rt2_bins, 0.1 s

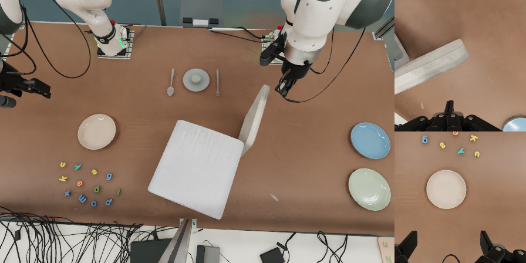R 566 -520 432, -9 -9 -99, 1 -100 8, 89. L 513 332 409, 12 14 -98, -73 68 1, 0. Camera 873 36 1030, -32 -1 -95, -4 100 0

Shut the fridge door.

0 128 128 128 128 128 128 0 128 128 128 128 128 128 255
